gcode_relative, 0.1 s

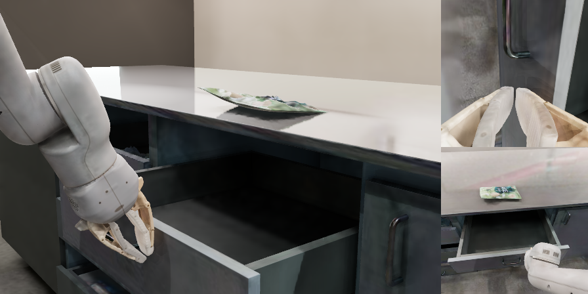R 412 -91 -168, 48 3 -88, 88 7 48, 0. Camera 113 -742 138, 55 81 -21, 83 -56 0

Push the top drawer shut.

G91 G1 X13.3 Y0.2 Z-0.3 A-0.1 B-1.1 C0.1 S0.0
